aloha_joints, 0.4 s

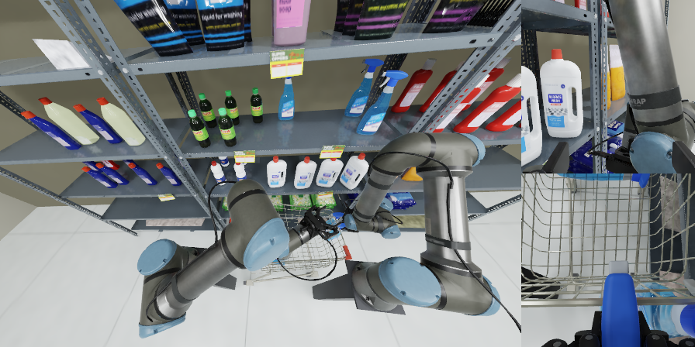R joints -92 -146 -140 11 111 -101, 326 -449 -513, -5 38 -92, 99 13 0, 29. L joints -151 -146 -111 71 96 -1, 248 -278 -189, 55 -83 -8, -83 -55 1, 87. Camera -81 -12 479, 65 11 -75, 9 -99 -7
[-2.644, -2.547, -1.941, 1.244, 1.667, -0.020, 1.00, -1.606, -2.541, -2.440, 0.193, 1.941, -1.756, 0.33]

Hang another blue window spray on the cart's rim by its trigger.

[-2.644, -2.547, -1.941, 1.244, 1.667, -0.020, 1.00, -1.605, -2.556, -2.435, 0.202, 1.937, -1.753, 0.00]
